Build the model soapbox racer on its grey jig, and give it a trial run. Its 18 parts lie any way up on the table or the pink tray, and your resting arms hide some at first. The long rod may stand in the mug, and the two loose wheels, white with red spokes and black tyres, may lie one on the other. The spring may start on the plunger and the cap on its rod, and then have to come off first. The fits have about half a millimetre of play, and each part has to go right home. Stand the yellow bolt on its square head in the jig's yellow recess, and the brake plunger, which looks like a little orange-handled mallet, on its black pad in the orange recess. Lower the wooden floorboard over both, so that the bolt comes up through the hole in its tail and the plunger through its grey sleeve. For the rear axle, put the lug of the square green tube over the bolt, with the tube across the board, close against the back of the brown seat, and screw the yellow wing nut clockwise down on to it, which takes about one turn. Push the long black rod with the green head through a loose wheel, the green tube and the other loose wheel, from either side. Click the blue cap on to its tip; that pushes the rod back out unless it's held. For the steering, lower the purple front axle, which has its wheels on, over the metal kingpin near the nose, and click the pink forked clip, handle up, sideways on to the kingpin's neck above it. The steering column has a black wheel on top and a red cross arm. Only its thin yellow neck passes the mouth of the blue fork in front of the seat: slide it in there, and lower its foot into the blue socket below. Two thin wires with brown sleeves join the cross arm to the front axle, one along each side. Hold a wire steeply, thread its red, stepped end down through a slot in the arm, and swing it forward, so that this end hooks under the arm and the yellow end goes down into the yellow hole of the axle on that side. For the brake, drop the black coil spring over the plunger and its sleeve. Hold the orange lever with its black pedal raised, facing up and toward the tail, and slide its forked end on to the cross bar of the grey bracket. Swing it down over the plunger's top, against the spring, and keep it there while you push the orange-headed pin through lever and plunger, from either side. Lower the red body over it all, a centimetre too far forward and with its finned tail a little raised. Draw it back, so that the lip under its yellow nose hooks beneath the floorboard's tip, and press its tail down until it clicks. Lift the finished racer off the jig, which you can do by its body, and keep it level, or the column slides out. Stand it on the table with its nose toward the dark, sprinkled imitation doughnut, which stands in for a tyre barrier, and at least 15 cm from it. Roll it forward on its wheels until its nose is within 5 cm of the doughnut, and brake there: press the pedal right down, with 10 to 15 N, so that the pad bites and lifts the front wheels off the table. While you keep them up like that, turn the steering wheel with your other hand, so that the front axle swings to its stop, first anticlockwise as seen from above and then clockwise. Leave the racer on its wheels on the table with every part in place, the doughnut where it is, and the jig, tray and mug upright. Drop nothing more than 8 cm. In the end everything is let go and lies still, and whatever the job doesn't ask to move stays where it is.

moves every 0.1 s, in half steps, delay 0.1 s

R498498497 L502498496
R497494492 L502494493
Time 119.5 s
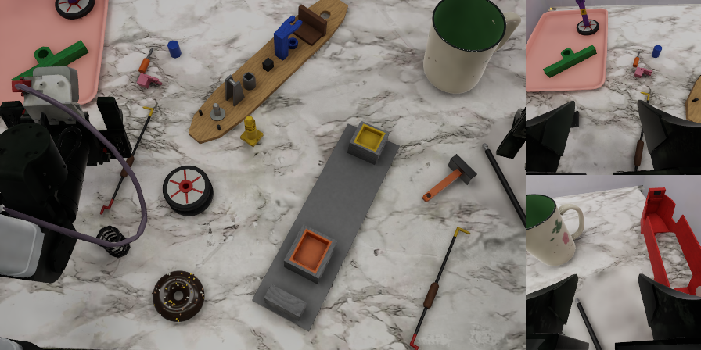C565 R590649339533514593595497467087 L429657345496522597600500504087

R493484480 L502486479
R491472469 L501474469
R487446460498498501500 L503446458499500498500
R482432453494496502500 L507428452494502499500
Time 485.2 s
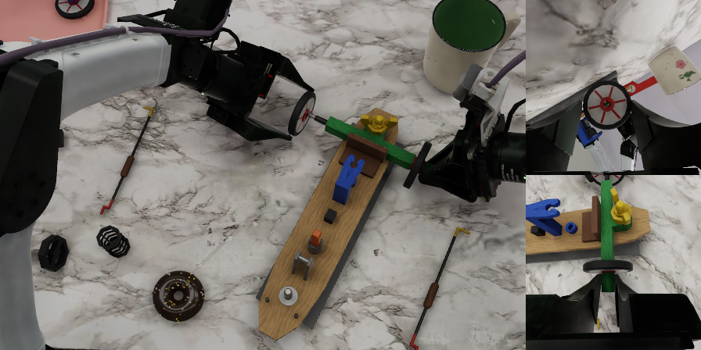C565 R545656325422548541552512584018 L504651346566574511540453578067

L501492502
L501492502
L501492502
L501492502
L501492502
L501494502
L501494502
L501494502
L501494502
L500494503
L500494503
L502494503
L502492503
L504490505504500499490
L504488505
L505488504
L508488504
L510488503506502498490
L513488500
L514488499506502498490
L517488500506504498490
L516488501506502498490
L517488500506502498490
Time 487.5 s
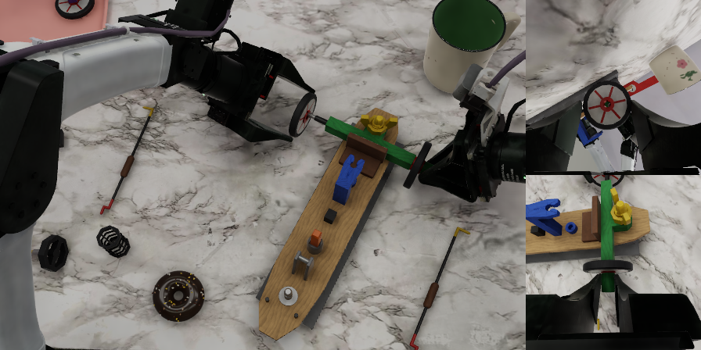C565 R545656325422548541552512584018 L505651346566574511541453578067

L517488500506502498490
L517488500506502498490
L516488501506502498490
L516488501506504498490
L516488501506502498490
L516488501506502498490
L514488499505504496490
L513488498
L513488498502504496490
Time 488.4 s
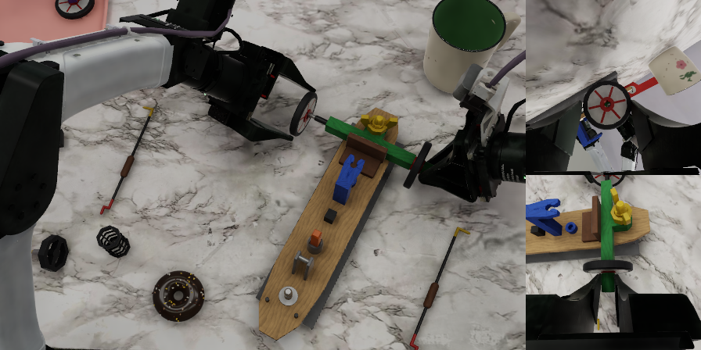C565 R545656325422548541552512584018 L505651346565575512541452578067

L513488498502504496490
L513490498
L505496496
L490498507
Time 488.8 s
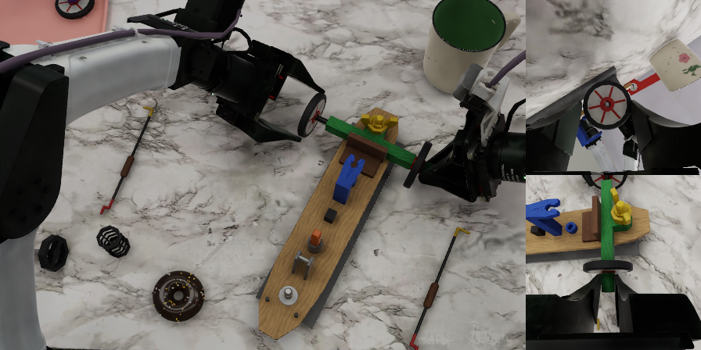C565 R545656325422548541552512584018 L508650344566574511543450575067

L480500513
L481502512
L486502508
L486502508
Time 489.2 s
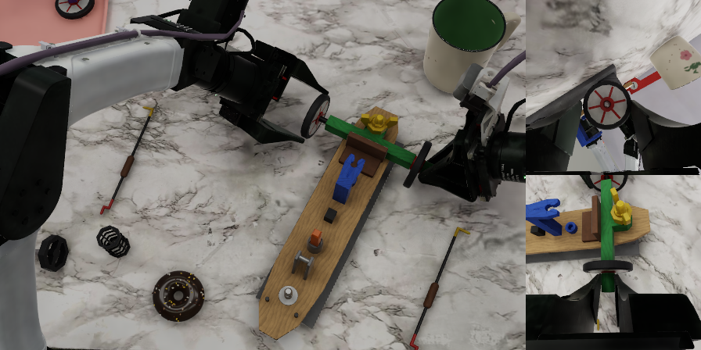C565 R545656325422548541552512584018 L509650344567573511543450575067

L488504507
R502504499 L488504507
R503504498 L488504507
R503504498 L489504506
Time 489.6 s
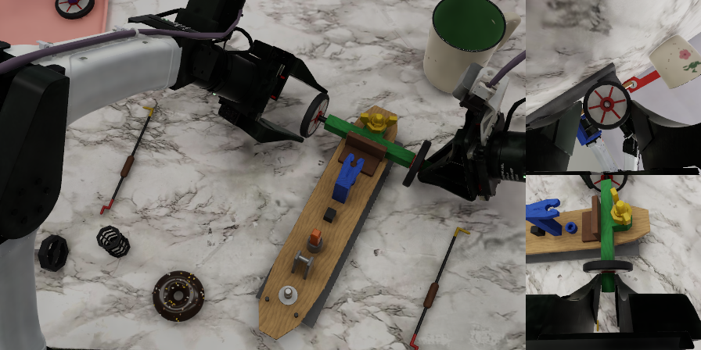C565 R545656325422547541552511585018 L509649344568573510542450575067

R502504496 L489506506
R502504496 L492506506
R502506496 L492506506
R502506496 L494506505
R502506496 L494506505501496504490
R502506496 L498506501501494504490
R504504495 L500506500502492506490
R502504496 L505506496503492508490
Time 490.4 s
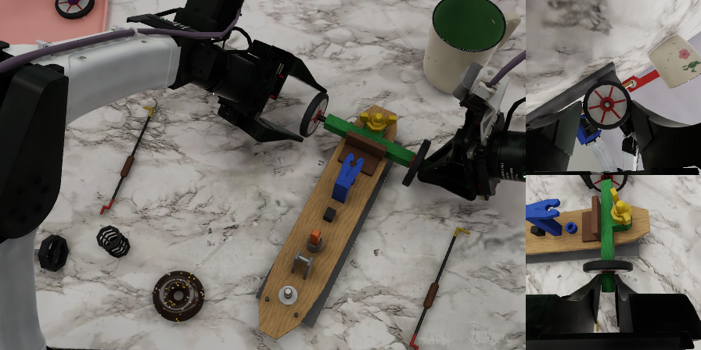C565 R544656326422547541552511585018 L508649344568573510542450576067

R502504496 L508506494503490508490
R502504496 L511506492506492508490
R502504496 L514504489506492508490
R502504496 L520504487506496505490
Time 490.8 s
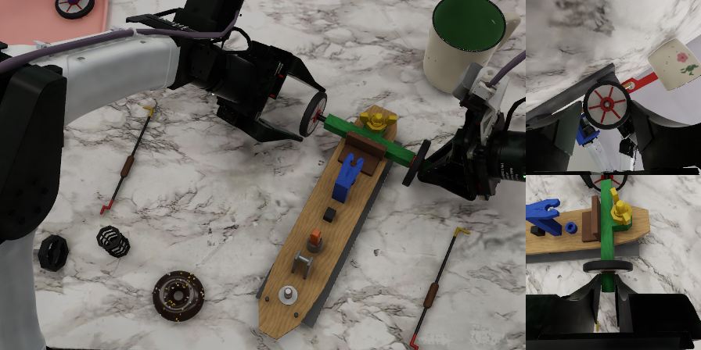C565 R545656326422547541552511585018 L508649344567574511540452578067

R502504496 L525506484505498504490
R502504496 L526506485507498502490
R502504496 L526506485507500502490
R502504496 L526504485507500502490
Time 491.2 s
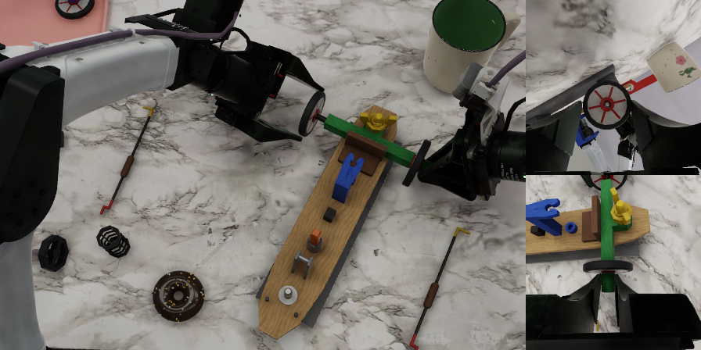C565 R545656326422547541552511585018 L508649344566574512539453579067

R500504497 L526504485507500502490
R500504497 L526504485507500502490
R499504496 L525504486507500502490
R500504497 L526504485508502501490
R502504496 L523504488508502501490
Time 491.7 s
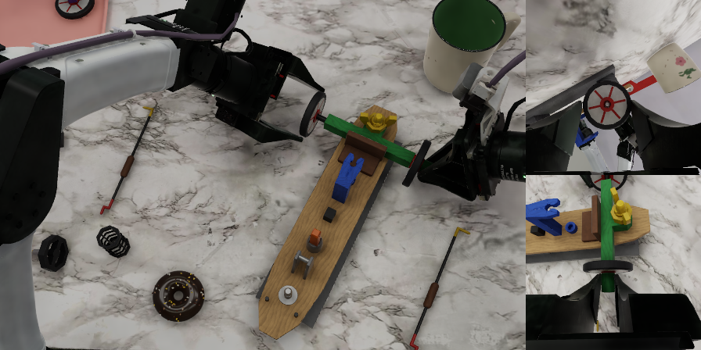C565 R545656325422547541552511585018 L509649344565575513539453579067

R502504496 L517504492506502501490
R500502497 L505504496
R499502496
hold
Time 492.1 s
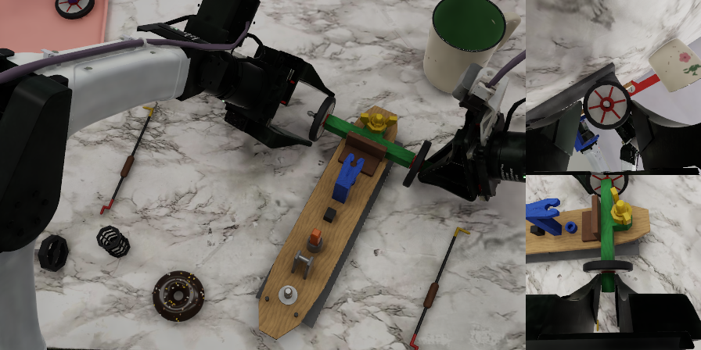C565 R545656325422548541552511585018 L512649342565575514540451577067

hold
hold
hold
L497500500500500500520
